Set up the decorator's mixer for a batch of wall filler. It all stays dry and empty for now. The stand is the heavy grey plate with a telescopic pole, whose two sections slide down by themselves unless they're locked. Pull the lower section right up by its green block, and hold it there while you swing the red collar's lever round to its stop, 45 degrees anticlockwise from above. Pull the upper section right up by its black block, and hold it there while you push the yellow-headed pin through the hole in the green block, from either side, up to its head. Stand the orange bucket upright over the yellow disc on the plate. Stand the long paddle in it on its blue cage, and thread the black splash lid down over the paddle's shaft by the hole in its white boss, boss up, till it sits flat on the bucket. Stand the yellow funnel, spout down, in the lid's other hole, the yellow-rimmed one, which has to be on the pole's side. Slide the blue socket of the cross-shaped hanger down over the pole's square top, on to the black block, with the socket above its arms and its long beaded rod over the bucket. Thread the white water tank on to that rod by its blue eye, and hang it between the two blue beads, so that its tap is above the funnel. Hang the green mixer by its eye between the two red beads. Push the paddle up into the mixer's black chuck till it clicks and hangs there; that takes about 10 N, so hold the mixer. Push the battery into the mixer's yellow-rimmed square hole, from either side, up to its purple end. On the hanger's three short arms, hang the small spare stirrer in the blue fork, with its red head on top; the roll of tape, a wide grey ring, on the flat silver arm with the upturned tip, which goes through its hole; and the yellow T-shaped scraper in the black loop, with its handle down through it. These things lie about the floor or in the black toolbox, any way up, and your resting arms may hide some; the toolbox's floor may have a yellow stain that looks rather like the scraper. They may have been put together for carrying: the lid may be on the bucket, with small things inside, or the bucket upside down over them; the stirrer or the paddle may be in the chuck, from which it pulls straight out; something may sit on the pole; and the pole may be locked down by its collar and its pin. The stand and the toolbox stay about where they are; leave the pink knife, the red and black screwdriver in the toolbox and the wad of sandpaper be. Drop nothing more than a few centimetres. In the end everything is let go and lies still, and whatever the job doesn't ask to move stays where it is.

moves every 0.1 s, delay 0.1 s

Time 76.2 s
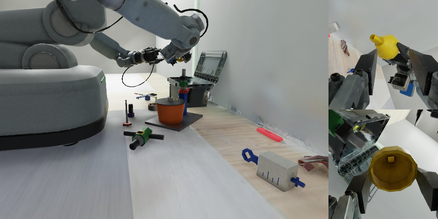C516 R519504490506527596439425525052e457460353 L504502508576491435469407478037e371460558

R492523504474499495490e521494502 L509520516518515489500
R492523505475499495490e526497508 L510519515518516489500
R492525504474499496490 L511520514518516489500
R492525505474499496490 L515519514518515488500
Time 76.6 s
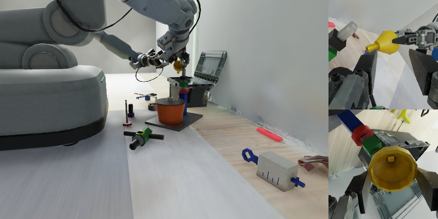C516 R518516489510563577436444553052e465458355 L506510512556499417448422465037e387462567

R493524506474499496490e550494527 L516519512518515489500
R494527504473499496490e557490533 L517518512518515489500
R496528503473498495490 L518516512518515489500
R497527502476498495490 L519516510517515489500
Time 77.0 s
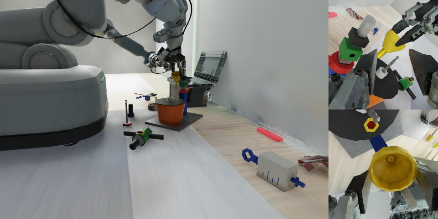C516 R515528490513587548435471571052e481459367 L511518516537515408428442462037e405462573

R498525501478499496490e530502547 L520516509517516488500
R499519500483500498490e526497537 L522516507517516488500e548489508
R501513501488499498490 L523515507517515489500e546486508
R503508499494500498490 L522517507519516489500
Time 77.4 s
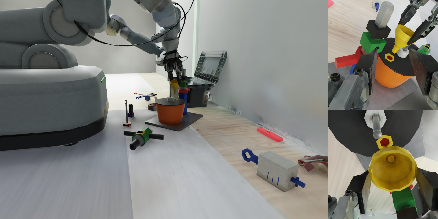C516 R514537490516596522434494575052e492460384 L518525519519534408412464469037e423460575

R500503500e516486504 L523515505518516489500
Re520480501 L524512503517516489500
R503500498 L524513503517516489500
L522511502514514490500e534484499
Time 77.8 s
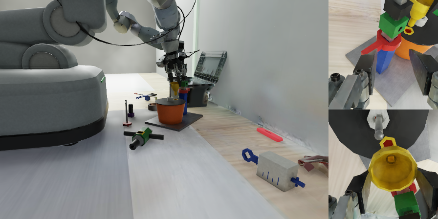C516 R514538490517597519435497576052e498455387 L526533521504556417402485485037e439455574

Re515484503 L520509501512512491500e529483500
Re519479503 L513509504511510494500
R504499498 L511505500507507495500
R501500498 L507501500503503497500
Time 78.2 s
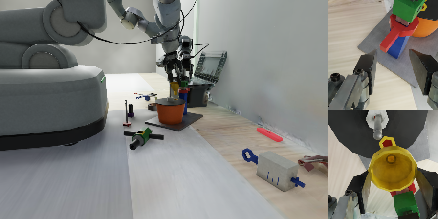C516 R514538490517597519435496576052e502451387 L532537522499569428400497499037e449451574

Re505495502 L503500500
Re505495502
hold
hold
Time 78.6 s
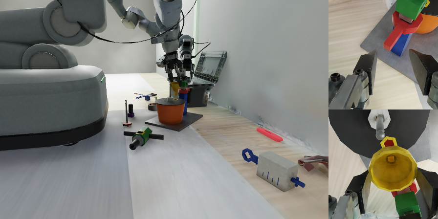C516 R514538490517597519435497576052e504449388 L533537522498570429400499501037e450450573

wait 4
R500502501497500502490
R501504502495500503490
R504504503494500503490e517484522
R504505502493501504490e520479524
